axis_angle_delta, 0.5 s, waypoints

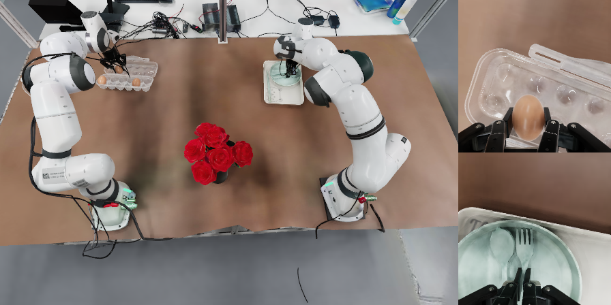R 677 -367 24, -1 0 -100, -99 -11 1, 7. L 742 602 29, 0 0 -100, 26 -97 0, 43. Camera -301 24 1160, 40 -3 -91, -4 -100 1

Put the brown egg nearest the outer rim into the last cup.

right position: -0.6 0.0 3.1; gripper: 0.0
left position: -0.1 -0.1 2.1; gripper: 4.2
